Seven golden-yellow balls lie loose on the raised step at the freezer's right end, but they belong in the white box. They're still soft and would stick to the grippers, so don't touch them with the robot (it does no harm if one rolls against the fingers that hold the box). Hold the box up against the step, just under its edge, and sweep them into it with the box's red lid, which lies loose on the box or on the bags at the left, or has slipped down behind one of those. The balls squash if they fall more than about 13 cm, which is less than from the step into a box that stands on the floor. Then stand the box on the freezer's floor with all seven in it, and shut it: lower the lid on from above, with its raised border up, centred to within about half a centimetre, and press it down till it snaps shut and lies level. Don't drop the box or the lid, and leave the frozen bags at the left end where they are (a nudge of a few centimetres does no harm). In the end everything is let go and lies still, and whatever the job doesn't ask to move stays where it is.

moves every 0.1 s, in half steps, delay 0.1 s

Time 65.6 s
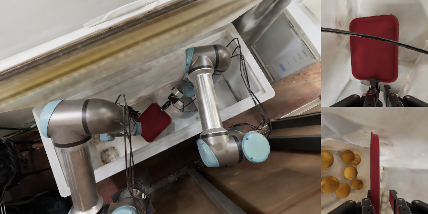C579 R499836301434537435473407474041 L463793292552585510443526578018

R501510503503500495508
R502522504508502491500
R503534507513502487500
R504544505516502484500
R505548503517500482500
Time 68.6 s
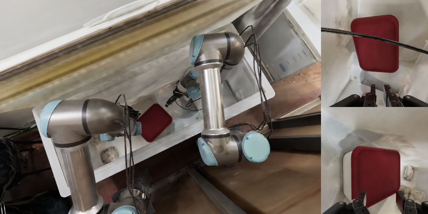C579 R513827313449571450449429451056 L463793292552585510443526578018

R500504500
R500504500
R500504500
R498504499
R499504497
R499502497
hold
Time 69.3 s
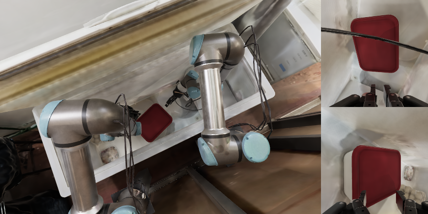C579 R513827313449571451449429451056 L463793292552585510443526578018

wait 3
L509528504493500503500
L536600508480500508500
L574698505460502516500
L608792487443504527500
L594756482451504525500
L570692480465502520500
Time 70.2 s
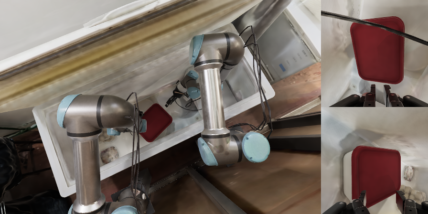C579 R513827313449571450449429451056 L470812293547588498442533575018

L573712457463504526500
L572726440461504529500
L559690446469504525500
L549666446473504522500
L531608461483502515500
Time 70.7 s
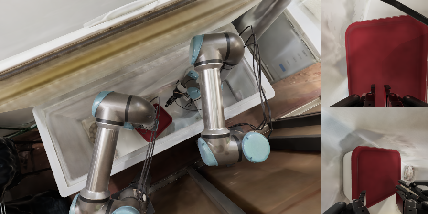C579 R513827313449571450449429451056 L481844288535591479439539568018

L518566474489502509500
L508536484494500505500
L504518491
L502510494
L501506496
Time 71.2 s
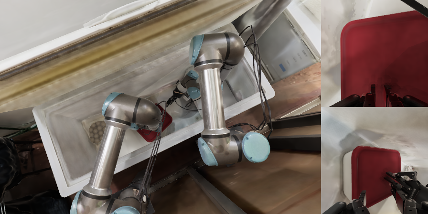C579 R513827313449571450449429451056 L484855284530591473437540567018

L501504498
hold
hold
L500502500500500500483
L500506500500500500483
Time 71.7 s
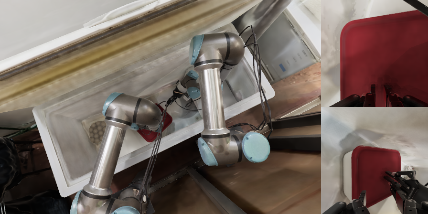C579 R513827313449571451449429451056 L485856284530591473437540566018

L500508500500500500483
L500512500
L500510500500500500494
L499510502
L499508502
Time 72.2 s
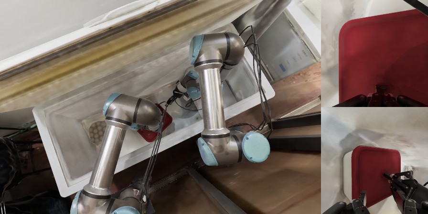C579 R513827313449571451449429451056 L485857284530591473437540566000

L499508502
L500506500
L500506500
L500506500
L500504500
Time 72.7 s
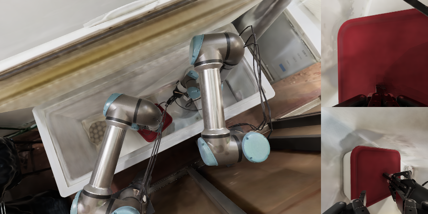C579 R513827313449571451449429451056 L485858284530591473437540566000

L500504500
L500504500
L499504502
L499504502
L499504502
L500500500
hold
L500498500
L498496499
L498494499
L498492499
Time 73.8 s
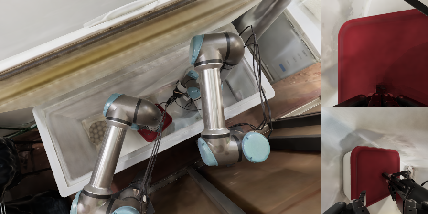C579 R513827313449571451449429451056 L485859284530591473437540566000

L498490499
L498492499
L500464500
L499438502
L501440503
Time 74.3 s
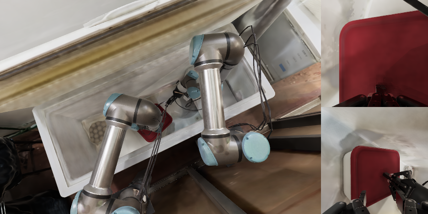C579 R513827313449571451449429451056 L484857283530591472437540566000

L501452503
L501470503
L501482503
L501490503
L499494502
